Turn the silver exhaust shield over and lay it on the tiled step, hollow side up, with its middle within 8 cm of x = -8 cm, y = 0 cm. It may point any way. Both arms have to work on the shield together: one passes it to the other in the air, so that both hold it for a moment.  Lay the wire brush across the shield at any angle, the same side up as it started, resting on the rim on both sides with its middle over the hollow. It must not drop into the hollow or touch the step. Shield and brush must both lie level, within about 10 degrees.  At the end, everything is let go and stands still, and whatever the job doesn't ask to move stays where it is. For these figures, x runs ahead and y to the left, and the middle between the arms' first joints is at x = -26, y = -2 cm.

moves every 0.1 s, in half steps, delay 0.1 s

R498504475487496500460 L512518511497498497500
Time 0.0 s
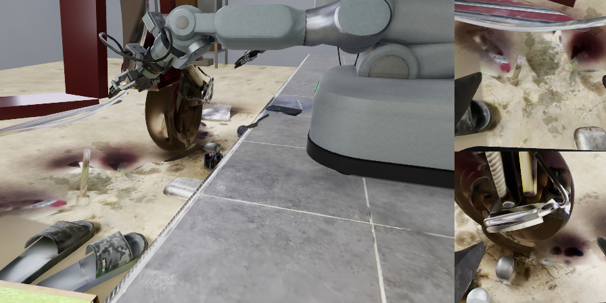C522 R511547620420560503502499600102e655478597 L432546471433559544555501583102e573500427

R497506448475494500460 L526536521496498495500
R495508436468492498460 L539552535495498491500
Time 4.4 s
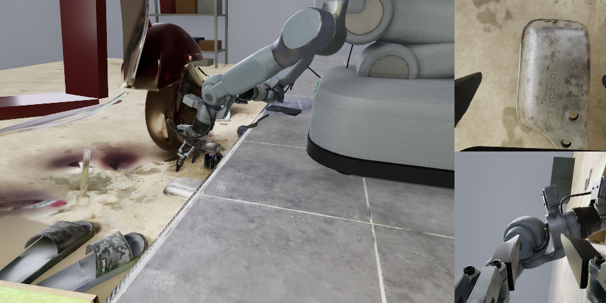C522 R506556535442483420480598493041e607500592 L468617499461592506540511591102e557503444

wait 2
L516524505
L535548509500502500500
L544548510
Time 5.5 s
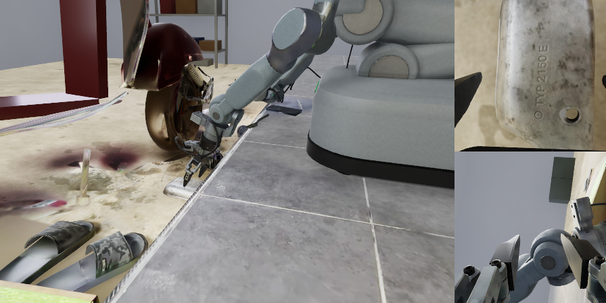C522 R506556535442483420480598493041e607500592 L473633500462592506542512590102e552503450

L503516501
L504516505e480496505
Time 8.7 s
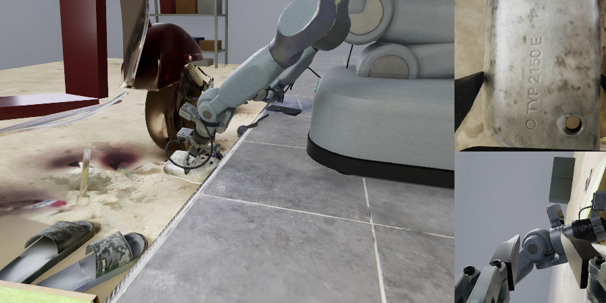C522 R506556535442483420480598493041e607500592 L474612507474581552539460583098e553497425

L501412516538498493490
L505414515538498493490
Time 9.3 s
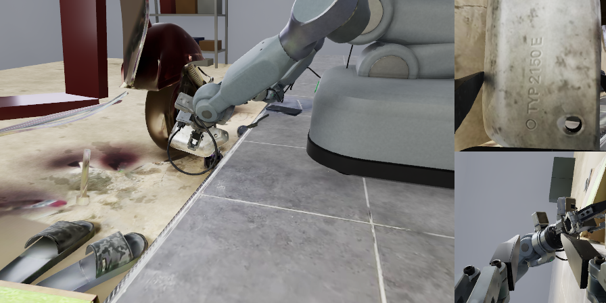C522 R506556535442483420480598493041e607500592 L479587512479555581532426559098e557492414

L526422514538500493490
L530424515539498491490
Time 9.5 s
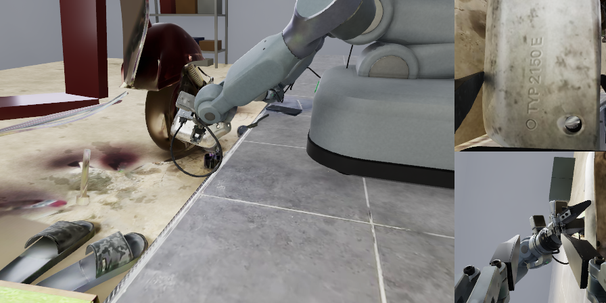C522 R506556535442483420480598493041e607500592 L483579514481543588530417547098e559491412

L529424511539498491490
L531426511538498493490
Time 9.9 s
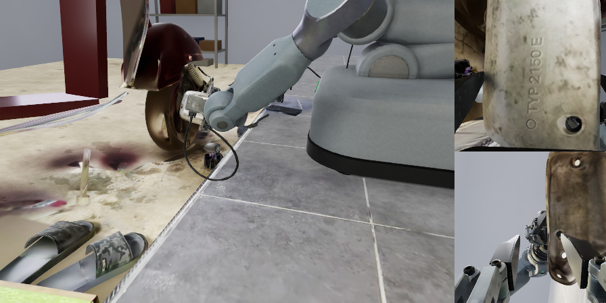C522 R506556535442483420480598493041e607500592 L490564517482518597524406522098e563490411

L542432511539498491490
L544434510539498491490
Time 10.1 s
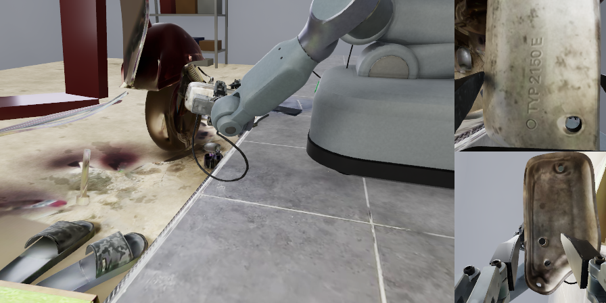C522 R506556535442483420480598493041e607500592 L495557518482505598520402509098e566491411

L544438510539498491490
L546442510539498491490
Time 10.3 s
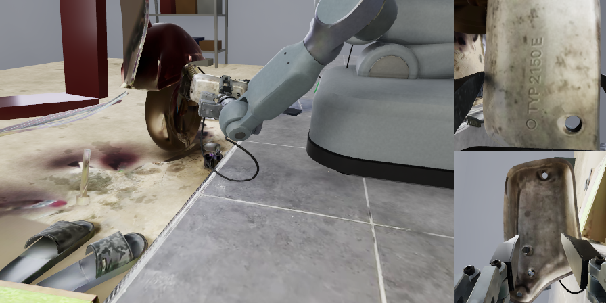C522 R506556535442483420480598493041e607500592 L499551519481492598517402495097e568492413

L541454509533498493490
L532464508529500492490
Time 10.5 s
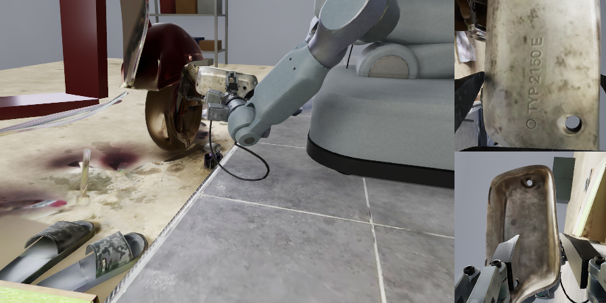C522 R506556535442483420480598493041e607500592 L504546520480480596514403483097e570494415

L514478504516500497490
L501492502
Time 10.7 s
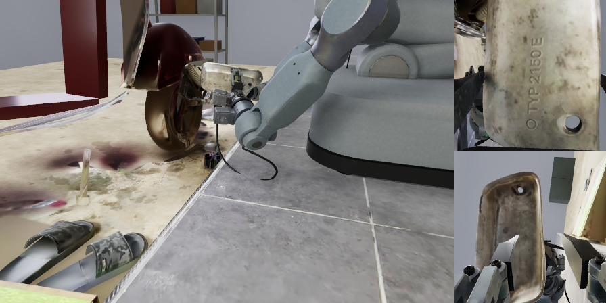C522 R506556535442483420480598493041e607500592 L507544521480474595512404476097e571494416

L494494500
L496494499
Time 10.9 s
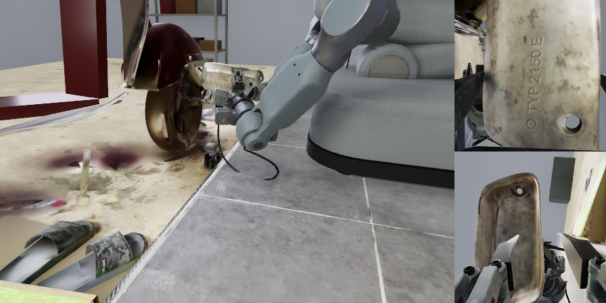C522 R506556535442483420480598493041e607500592 L507544521480474595512404476097e571495416

L496494499
L496492499
L496492499
L494492500
L493494498
L493494498
L494494500
L494492500
L496492499
L496492499
L496492499
L496492499
L496492499
L496494499
L496496499
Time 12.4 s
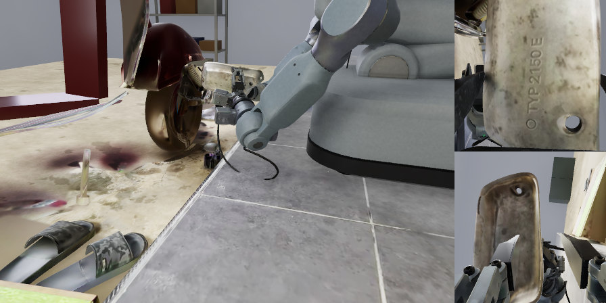C522 R506556535442483420480598493041e607500592 L507543521480474594512404476097e571495416

L496496499
L497498499
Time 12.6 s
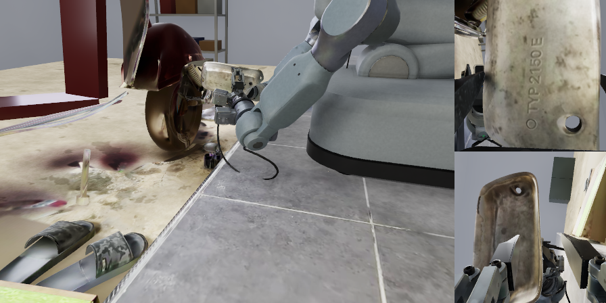C522 R506556535442483420480598493041e607500592 L507543521480474594513404476097e571495416

hold
hold
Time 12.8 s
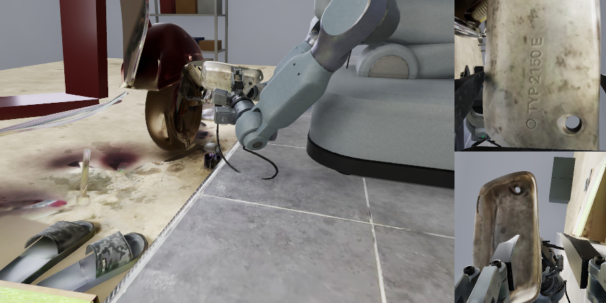C522 R506556535442483420480598493041e607500592 L506543521480473594513404476097e571495416

hold
R488496485498500501484
R475494470498500501484
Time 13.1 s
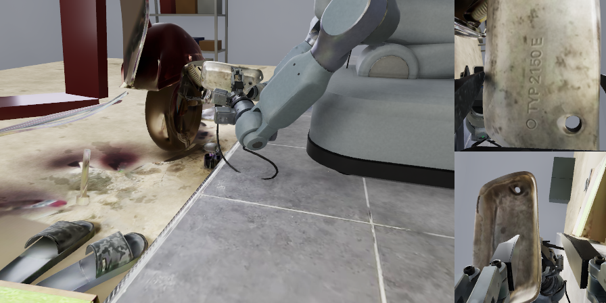C522 R505556534442482420480598493037e606500591 L506543521480474594513404476097e571495416

R480496477500500500489
R484496484501498502500
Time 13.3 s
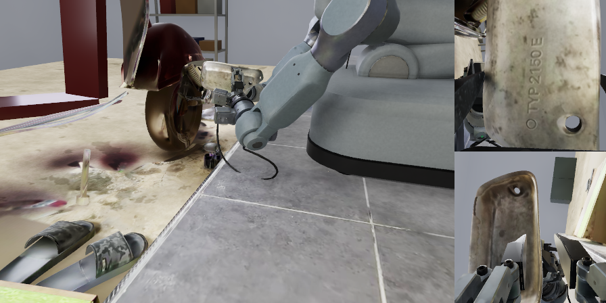C522 R502555531442482421479598493026e605501590 L506543521480474594513404476097e571495416

R485496482e479498505
R481494477e476498504
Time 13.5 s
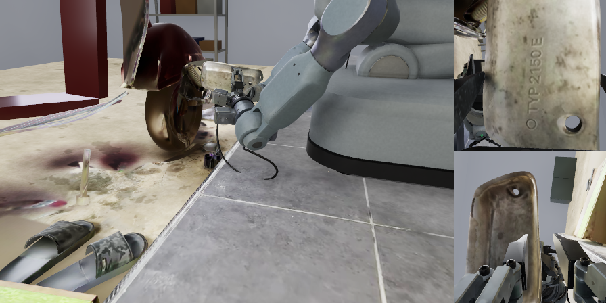C522 R500555530442481421479597492026e603501590 L506543521480474594513404476097e571495416

R490498478501496502500
R492498488
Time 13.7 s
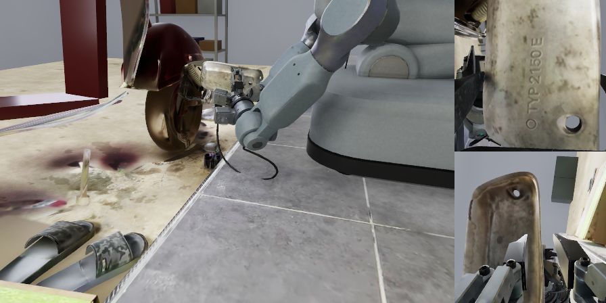C522 R499554527443481420479597492026e602500590 L506543521480474594513404476097e571495416

R492498490
R492500490
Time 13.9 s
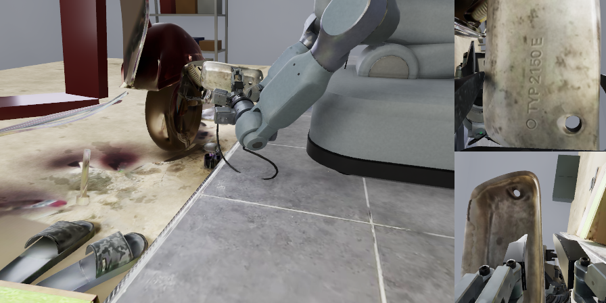C522 R499554527443481420478597492026e601501589 L506543521480474594513404476097e571495416

R492500488
R492498488
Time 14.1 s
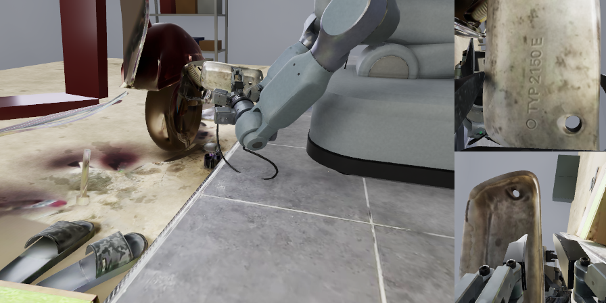C522 R498554525443481420478597492026e600501589 L506543521480474594513404476097e571495416

R495500491500500500474e489496510
R496498493500500500474e487494513
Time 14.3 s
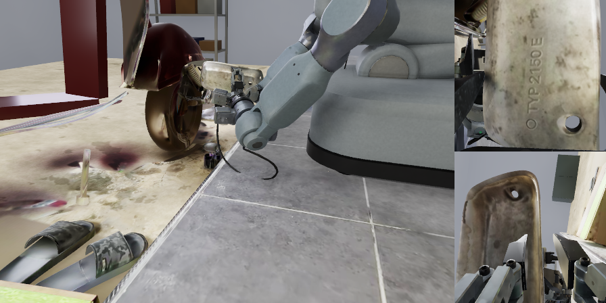C522 R497553524443480421478597491016e599501589 L506543521480474594513404476097e571495416

R502504495502498499485
hold
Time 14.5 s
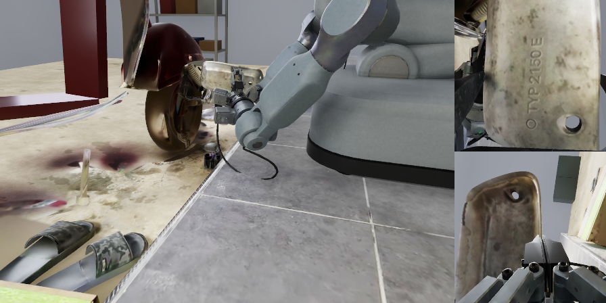C522 R497553524443480420478597491002e599500590 L506543521480473594513404476097e571495416

hold
hold
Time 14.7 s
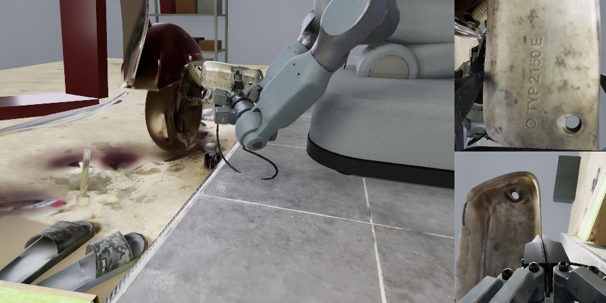C522 R497553524443480420478597492002e599500590 L506543521480473594513404476097e571495416

hold
L500500500500500500514
L499500498500500500505
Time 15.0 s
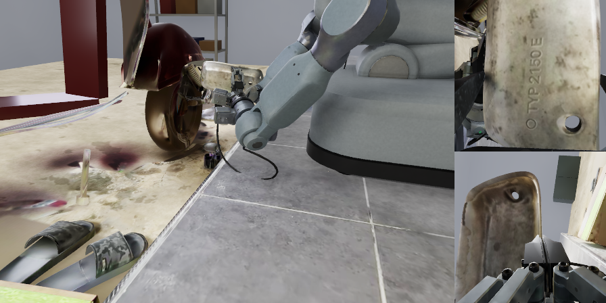C522 R497554524443480420478597492002e599500590 L506543521480473594513404476098e571495416

L499500496
L499500496
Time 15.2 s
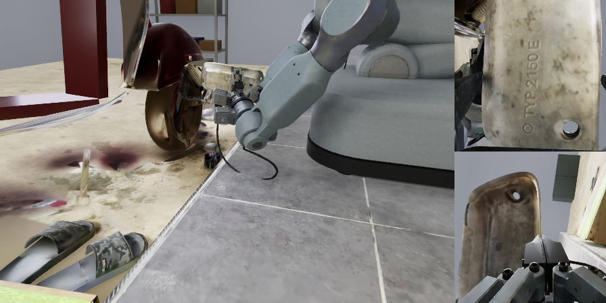C522 R497554524444481420478597492002e599500590 L506543520480473594513404476101e571495416

L495508479
L493514462
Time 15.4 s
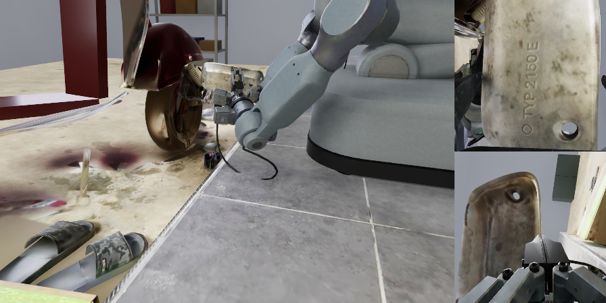C522 R497554524444481420478597492002e599500590 L506543519480473594513404475101e570494416

R510502505508500499499e516490528 L493520454494500500500
R522508509518498498499e536482545 L495520453490500501500e485480469
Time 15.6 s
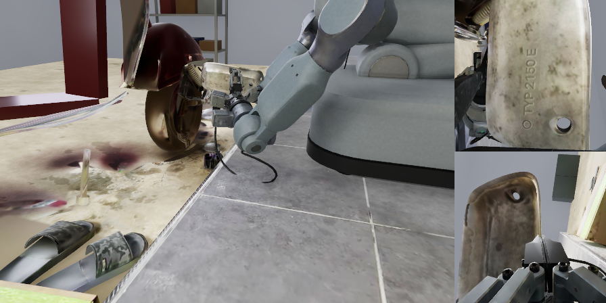C522 R497555524443483420479598495002e600499592 L505545515480474594514404476101e569493414

R545510508527496497499 L495516453486500503500e488474460
R553508507530498496499 L500516456482502504500
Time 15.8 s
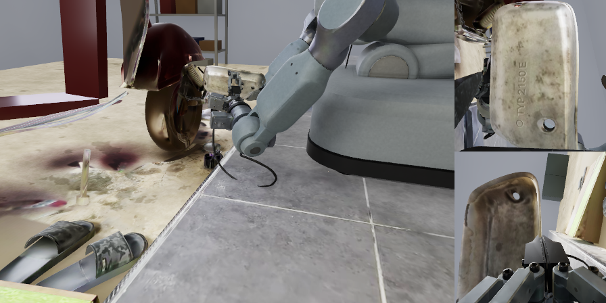C522 R501557526444493418481598505002e606497598 L503546509480479596515403481101e568491411

R556506510532496495499 L500510456482502504500
R554506509531496498499 L496508453483500506500
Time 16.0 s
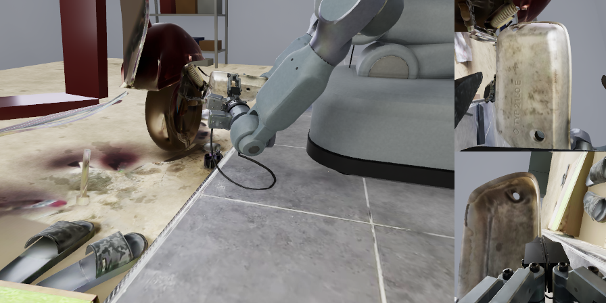C522 R507560528444505417484597517002e613493603 L503548505481485597516402488101e568488407

R549508508531496498499 L496506453483500506500
R551514508532496495499 L497506454482500504500
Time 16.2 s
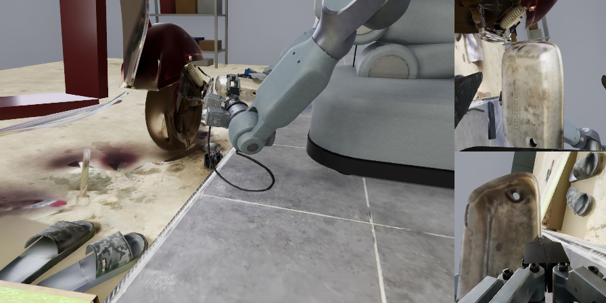C522 R513562529445516418485594529002e619490608 L502549500481490598519402494101e568485402

R548516511532498495499 L496504453483500506500
R548518509533498497499 L496502453483500506500
